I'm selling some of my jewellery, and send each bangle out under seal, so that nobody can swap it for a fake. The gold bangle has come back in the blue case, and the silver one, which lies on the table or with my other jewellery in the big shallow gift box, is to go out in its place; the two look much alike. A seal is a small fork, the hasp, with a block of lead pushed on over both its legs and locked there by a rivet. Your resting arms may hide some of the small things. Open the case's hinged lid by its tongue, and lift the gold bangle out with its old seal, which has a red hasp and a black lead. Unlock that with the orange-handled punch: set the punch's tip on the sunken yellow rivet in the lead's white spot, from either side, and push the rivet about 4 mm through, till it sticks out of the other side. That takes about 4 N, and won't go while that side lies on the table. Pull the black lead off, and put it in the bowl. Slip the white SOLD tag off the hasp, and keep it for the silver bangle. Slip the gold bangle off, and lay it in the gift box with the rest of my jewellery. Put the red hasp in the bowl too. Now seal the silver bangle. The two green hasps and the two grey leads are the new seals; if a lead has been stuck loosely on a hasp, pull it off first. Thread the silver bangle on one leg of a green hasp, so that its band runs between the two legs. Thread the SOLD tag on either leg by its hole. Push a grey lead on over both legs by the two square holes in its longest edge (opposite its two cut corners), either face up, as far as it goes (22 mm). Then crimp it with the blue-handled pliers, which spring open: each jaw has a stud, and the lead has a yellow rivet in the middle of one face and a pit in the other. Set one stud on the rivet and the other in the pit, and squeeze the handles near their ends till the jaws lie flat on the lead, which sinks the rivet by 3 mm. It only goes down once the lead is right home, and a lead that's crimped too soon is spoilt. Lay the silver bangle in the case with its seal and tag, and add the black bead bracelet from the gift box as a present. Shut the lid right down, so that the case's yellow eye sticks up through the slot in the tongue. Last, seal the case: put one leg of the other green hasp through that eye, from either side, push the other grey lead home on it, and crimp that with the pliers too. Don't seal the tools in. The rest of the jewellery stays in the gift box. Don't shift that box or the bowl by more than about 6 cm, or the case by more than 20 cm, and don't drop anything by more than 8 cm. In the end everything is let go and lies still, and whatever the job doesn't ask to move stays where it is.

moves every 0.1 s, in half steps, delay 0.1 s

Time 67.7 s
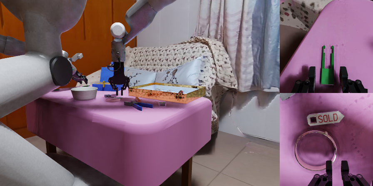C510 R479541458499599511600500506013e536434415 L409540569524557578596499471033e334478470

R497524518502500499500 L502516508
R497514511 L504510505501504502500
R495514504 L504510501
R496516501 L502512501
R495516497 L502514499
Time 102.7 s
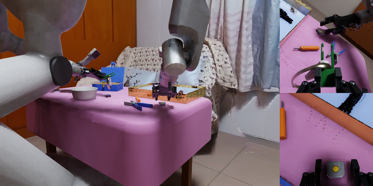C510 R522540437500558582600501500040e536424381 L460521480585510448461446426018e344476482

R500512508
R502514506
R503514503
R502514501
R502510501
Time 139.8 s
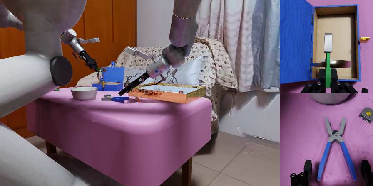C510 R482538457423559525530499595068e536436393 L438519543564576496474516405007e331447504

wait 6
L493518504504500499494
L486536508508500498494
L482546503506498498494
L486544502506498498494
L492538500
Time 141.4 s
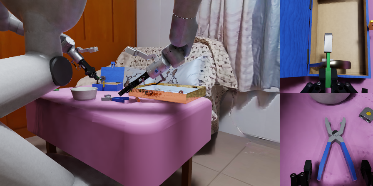C510 R482538457423559525530499595068e536436393 L437532545565576502475524406007e334451503

L533502490503502503494
L531502493
L533502492502500501494
L531504493
L526506488502500501494
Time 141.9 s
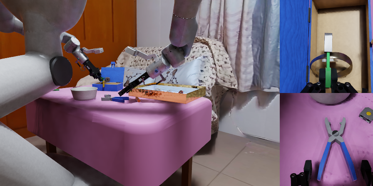C510 R482538457423559525530499595068e536436393 L444533543563578504474525407007e338452504

L519510488
L506512479496502501494
L495514474492502502494
L489518478487500504494
L490522480483500505494
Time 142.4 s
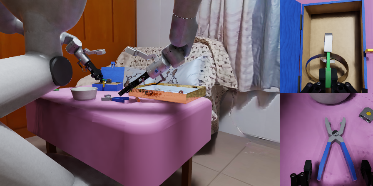C510 R482538457423559525530499595068e536436393 L444536539561579499473519405007e341454504

L497524490485500505494
L503520497488500503494
L504516501490500503494
L506508498494500502494
L506508500496500501494
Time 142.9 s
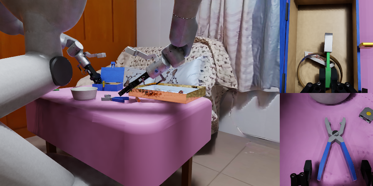C510 R482538457423559525530499595068e536436393 L444540539558581492473510404007e345455505

L504512501494500502494
L504514501495500504494
L504514501495500504494
L503512497497502503514
L501510496499500502513
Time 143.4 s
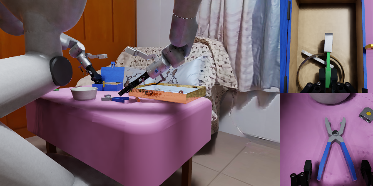C510 R482538457423559525530499595068e536436393 L445542540557581489473506404008e348455505

L498508494501500502511
L502502493
L502502493
L501504496
L501504496
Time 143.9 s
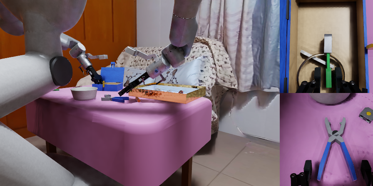C510 R482538457423559525530499595068e536436393 L444543539556582489473506404019e348455505

L501502496
L501502496
L501502496
L501502496
L501502496
L501502496
L501502496
L501502496
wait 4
R510492505496516499465 L496488501
R520484511491532497465 L490476501
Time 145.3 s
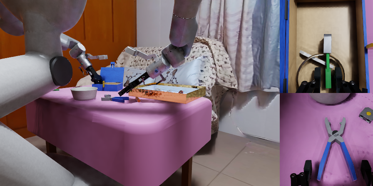C510 R483537459424559528535500594058e536434391 L444543538556582489472506404019e347454505

R523482506486536496476 L485458506
R520482505487536498493 L484446511
R523482506489536497500 L478446511504508499500
R524484505489536497500 L469450509506516500500
R526486505489536497500 L463468509509526502515
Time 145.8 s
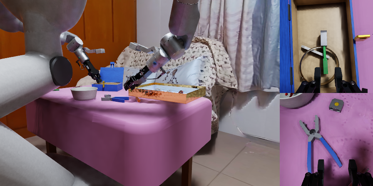C510 R489532462439565545565508576034e536425385 L439532538555582486466507406019e342450506

R526486505487536498500 L462484505511534503515
R528488504487536498500 L462494505514534504510
R529488506489536497500 L462494507513532502500
R529490506489536497500 L462494507511534503500
R529490506487534498500 L460496507512534505500
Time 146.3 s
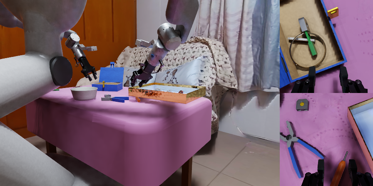C510 R498529464459572555587513548034e536418380 L429531537547586478437514423033e339445508

R529492506487534498500 L462498507514532504500
R532492509489536497500 L460498507513534502500
R531494507489536497500 L462498505511534503500
R532494509489536497500 L462500507512532505500
R532496509489536497500 L462500507512534505500
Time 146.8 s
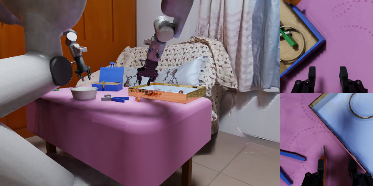C510 R507528465480580556598515514034e535415378 L419531537536590474416519449033e338441510

R532498509489534497500 L460500507511534503500
R532500509489534497500 L460502507513534502500
R531500514491536497500 L460504507514534504500
R529502514491536497500 L466502504511534503500
R527504513489534499500 L466500504511534503500
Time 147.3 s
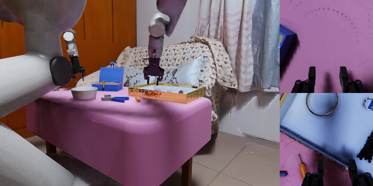C510 R517529467504587549596510475034e536418380 L408533537522594474403519485033e337438510

R527506515489534499500 L464502504511534503500e495480506
R532508516489534497500 L466502506511534503500e493480504
R532512516489536497500 L462502507513534502500
R532512516489536497500 L464504504511534503500
R532514518491536497500 L461506503511534503500
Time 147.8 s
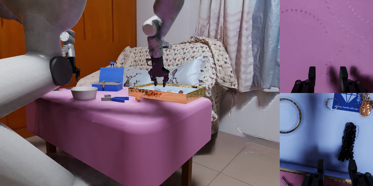C510 R525531469519591536584504446034e537424385 L399535538512597478403516516033e335436510

R533516520491536497500 L466504504511536503500
R517510514496520499500e496534516 L463504501511534503500
R503502510e496518499 L465504500511534503500
R498506492 L462506499509534503500
R498506494 L465506500509534502500
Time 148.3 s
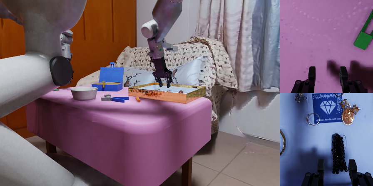C510 R529533471525592529575501433034e537430389 L388537539502599487415509552033e330434509

L468504499509530502500
L472504498509524502500e485476500
L479502498507520502500e491472505
L483496507505512503500
L491496505502510501500
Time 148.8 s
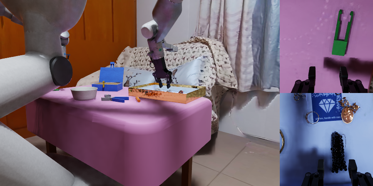C510 R529533471525592529575501433034e537430389 L383538538499600493426504567033e327432508

L487498504504512501500
L486498502504512501500e495476504
L486500502504512501500e498470507
L486496508506514500500
L491496505504510501500
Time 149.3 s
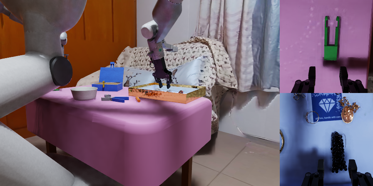C510 R529533471525592529575501434034e537430389 L380539538497600497434501575033e326429508

L495498504
L499496504
L501496504
L501496504
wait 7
R508514506500496500500 L491514492500496500500
R515526508 L483526486500494500500
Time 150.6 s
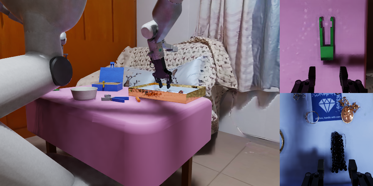C510 R530534472525592529576501435034e536431389 L379539538497600498435499576033e325428508

R514528506498496501500 L480530481
R507518502 L487520485498498501500
R503516503 L495518491e508494506
R501516502 L497520497e514492511
R498516501 L499516502
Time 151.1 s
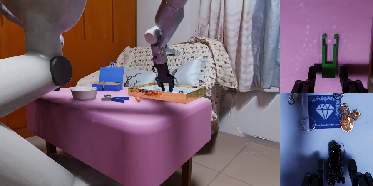C510 R532539473524593529577500436034e536433391 L376545535497600497433500574033e325429507

R500512500 L501512502
R500512500 L500508500500500500467
R500514500 L498504499500500500467
R498516499 L498502499500500500479
R498512499 L499502498500500500483e508490506
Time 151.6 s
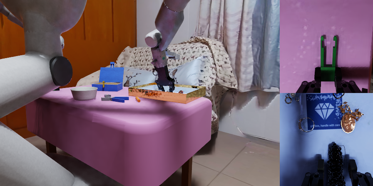C510 R533543473524593529577500436034e536435392 L376546536497600497433500574018e327429508

R498508499500500500466 L499502498500500500483e508490506
R498502501502500499466 L499502498501500502483
R498502501500500500478
R498500499500500500490
R498500501500500500490
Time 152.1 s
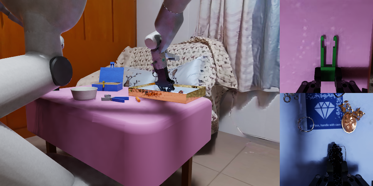C510 R533544473525592529577500436010e536434391 L376546536497600498432500574018e327427509

R498500501500500500490
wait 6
R500470500 L505478496499496498490
R500440500 L508452493499492498490
R491432517502496501490 L518460497502478499490
R474438533502494501490 L527484492502466499490
R480464525 L518498491500478500490
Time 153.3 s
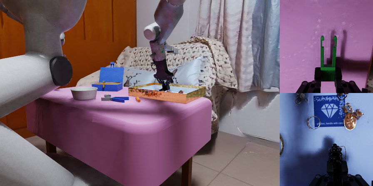C510 R529532475523593529578500437010e536432391 L379540534498600497421500562018e325426508

R472482533502494501490 L514500492500484500490
R456492542501490502490 L519500492500478500490
R443490554503490503490 L522500489500478500490
R463494536503494503490 L515498494500486500490
R465494535501494502490 L514498492499486498490
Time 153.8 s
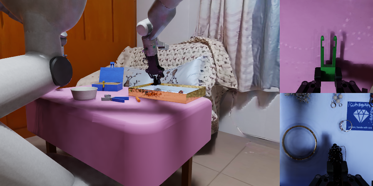C510 R520529484520593532582502443010e536437397 L383540531498600496412500548018e327427509

R459494543501492502490 L518500491500478500490
R444492556501488504490 L520500490500476500490
R467494537501494502490e489530526 L515500494500486500490
R466494539501494502490e488530529 L514498492500486500490
R458500542498492501490 L518498491500480500490
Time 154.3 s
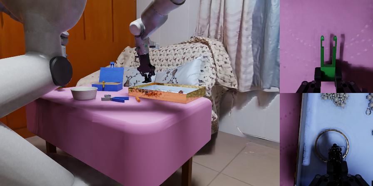C510 R510528494517593533586503448010e534443405 L387540529498600496405500531018e328428509

R444496552501490502490 L522500489499478498490
R465496535501494502490 L515500494501484498490
R465498535501494502490 L514500492500484500490
R459500543498492501490 L517498489500478500490
R444498552499488502490 L522498489500478500490
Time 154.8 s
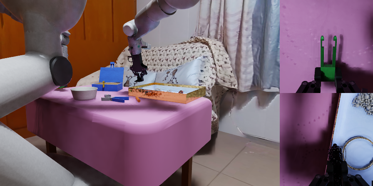C510 R499528505513593533589503455010e529449415 L391540526499600496401500512018e329430510

R465498535501492502490 L514500492500486500490
R466500535498494501490 L515500494500486500490
R459502543498492501490 L518500491500478500490
R445498554499490502490 L522498489499476498490
R466500533498494501490e484496544 L514498492499486498490
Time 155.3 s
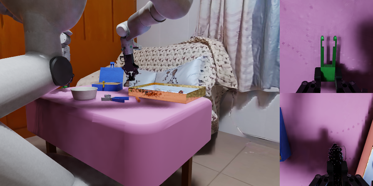C510 R487528516510594533592504462010e524453427 L396540524500600496400500493018e331431510

R465500535500494500490e483494547 L514500492500486500490
R459502545498492501490 L518500491500478500490
R444500552498490501490 L523498487500476500490
R465500535500494500490 L514498492500486500490
R464502534498494501490 L516500491499486498490
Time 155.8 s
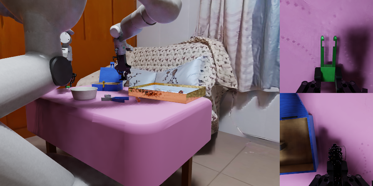C510 R476528526507594532595504468010e515453441 L400540521501600496403500476018e333433510

R456506542496492501490 L518500491500478500490
R442504550496490501490e455488561 L521500487500476500490e514500506
R464502534498494501490e473486541 L516498491499486498490e510494507
R481524522 L519498494502480499490
R486554517498496501490 L528498490502466499490
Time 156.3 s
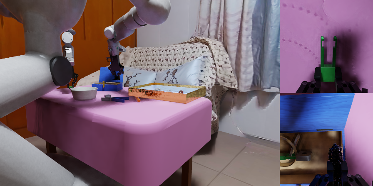C510 R468530534505595531596503473010e508453449 L403540519501600497409500458018e335435511

R487562506 L536498479499464498490
R496554499 L534498480499464498490
R499532496500502500514 L534500482499464498490
R499512496500502500509 L534500480499464498490
R499502498500500500506 L534502480500462500490
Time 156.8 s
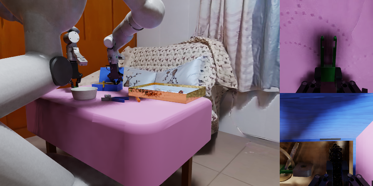C510 R466540535505595530596503474019e504455451 L412540515503600498429500429018e339439511

L536506479498462501490
L523522487499480498490
L508532498
L498530501
L501516502500498500514
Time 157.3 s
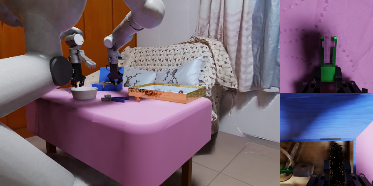C510 R466540535505595530596503474019e504455451 L416544512504600498442500419018e342445509

L501504502500500500511
L501500504500500500509
hold
L499500504
hold
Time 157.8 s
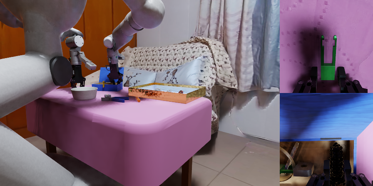C510 R466540535505595530596503474019e504455451 L416545512503600497442500419028e343446509

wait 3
L499490504
L499484504
L501482502
L502482499
L500482500
L501484502
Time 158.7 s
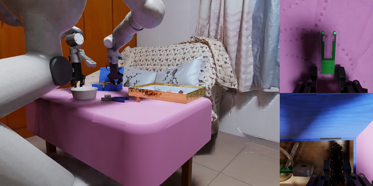C510 R466540535505595530596503474019e504455451 L416541512503600497442500419028e342444510

L501486502
L501490502
L501496502
hold
hold
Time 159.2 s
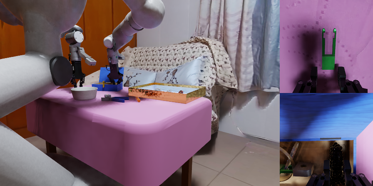C510 R466540535505595530596503474019e504455451 L416540512503600498442500419028e341443510

R498500501500500500505
R496500501500500500505
R496486501
R498470501
R499446504
R501432504500498500500
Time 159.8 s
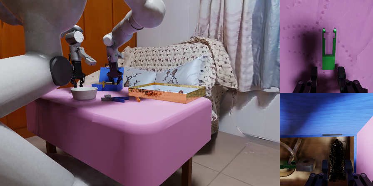C510 R466534534505596529597503474023e506454450 L416540512503600498442500419028e340443510

R499452498502486501515 L513478517497496490472
R502480491504476501515 L527458534492492481472
R505496482502476499510 L530452545494492479484
R503496480500476500500 L527454550494492481500
R501496483501476502500 L525454551492490481500
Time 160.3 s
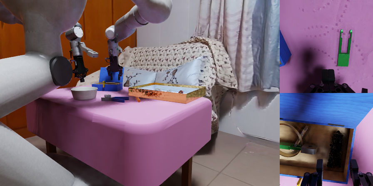C510 R465530531499595531600504493037e512451448 L422531519518598492446503416000e337441509

R504498484502476501500 L523454551494490481500
R503498482502476499500 L522456554494492479500
R501500481500476500500 L523456556492490479500
R499498484501476502500 L520458555492490481500
R503498482502476501500 L522460554494490481500
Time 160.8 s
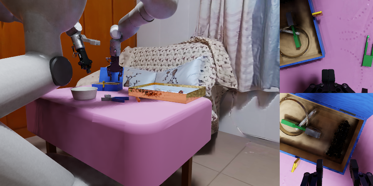C510 R465530526490595530599505516037e517448445 L429519531536592487454506412000e335439509

R503500482502476499500 L523462558492490479500
R501502483500476500500 L523464556492490481500
R499500484501476502500 L529466556492490481500
R503498482502474501500 L535466556491490478500
R503500482502476499500 L530472552492490479500
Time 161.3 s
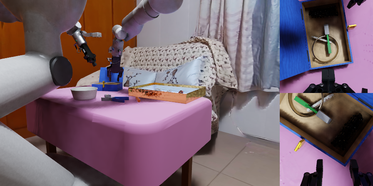C510 R465531521482594528591506541037e521443443 L437508547556581484464507407000e339440510

R503500482502476499500 L533480549491490482500
R499500482502472499500e514464506 L542484550490490480500
R502500487502478499500e510466507 L540488543492490481500
R503498489502478499500 L543498539491490482500
R499500484502474501500 L554502541489490478500
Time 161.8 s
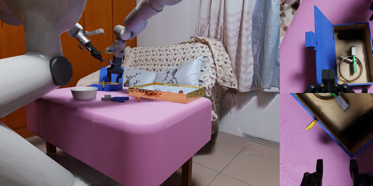C510 R464532516476594524581506558037e524437443 L446504558569570484473505404000e348442512

R500500485502476501500 L549504533491490482500
R502500487502478501500 L552512527491490484500
R500500485502476501500 L560518528491490482500
R500502485502476499500 L563522523489490483500
R499502482502472499500 L538514510493494492500
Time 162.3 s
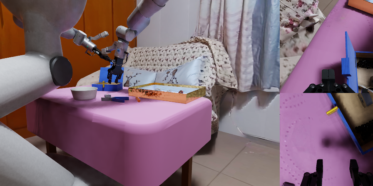C510 R464533510470594518563505577037e526431444 L460507567582555485483500402000e364446512

R498502478502466501500 L515504502
R497502476502462501500
R499504475502462501500
R500504477502464501500
R500504477502464501500
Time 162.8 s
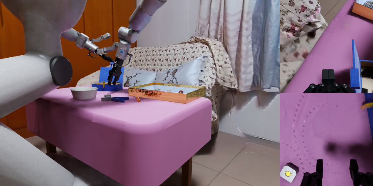C510 R463534503464593509537505593037e526428445 L461507567582555486483499401000e370446511

R500504477502464501500
R500504477502464499500e497500505
R499506475502462499500e497502505
R493506475503464503500
R496506474502464501500
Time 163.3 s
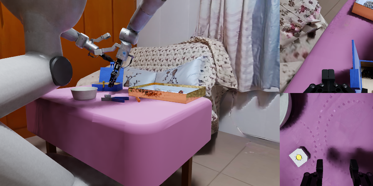C510 R462536496462592498503503600037e525426446 L461507567582555486483500401000e370446511

R499504475502462499500
R500504477502462501500
R500504477502464501500
R501504477502466499500
R499502482500472500500
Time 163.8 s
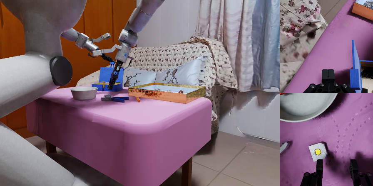C510 R462538488464592487469501595037e524425449 L461507567582555486483500401000e370446511

R498502486500478500500
R500500494502488499500
R500500494502488501500
R499500490501482502500
R499500490500482500500
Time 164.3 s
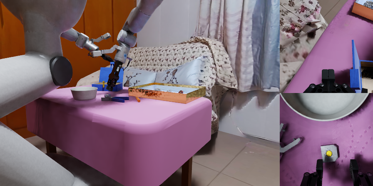C510 R462538484466592481454501589037e523424450 L461507567582555486483500401000e370446511

R500500492502482499500e499508498
R498500494502488501500e503510495
R494500495
hold
hold
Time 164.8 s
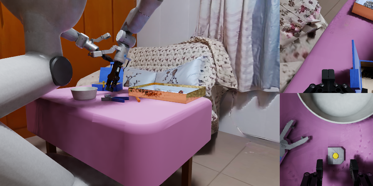C510 R462538483467592480448500585037e522426450 L461507567582555486483500401000e368447511

R496498501
R496498501
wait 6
R490516495 L499516488
R480532487500498500500 L495532476
R486534489 L484522461
R498530494 L480500454
R504518499499500498462 L478488448
R503508497498500499462 L481486449
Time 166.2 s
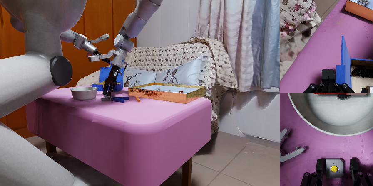C510 R459545482467592480447500585025e520429451 L459509558582555486483500401000e357450509

R502502501499500498475 L481492449500502500500
R504502501499500498476 L478498448
R503482503499506498476 L478504448
R502462506499512498476 L478508448
R502470514500526500490e524494474 L480520454498502501500
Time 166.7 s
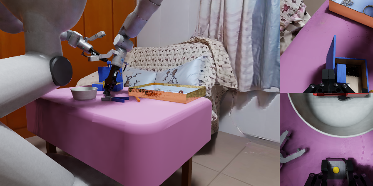C510 R459540483466592482453500588024e522429450 L455508544582555485482500402000e343452505

R503488518500534500490e521508471 L481532458
R501500512500538500490 L484542467501502502500
R498500513499538498490 L483550472
R497500511498538499490 L482552482
R496498514500536500490 L480556489499502502500
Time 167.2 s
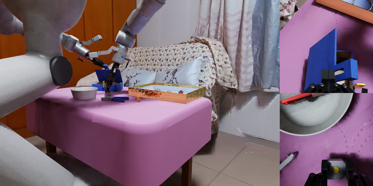C510 R458539487463592493482501598024e526429445 L452517538582555484480501402000e338455502

R497500511500536500490 L476552488
R497500511500538500490 L474546483
R495500510499538498490 L473550481499502502500
R495500510498536499490 L476552482
R493500510498536501490 L487544483
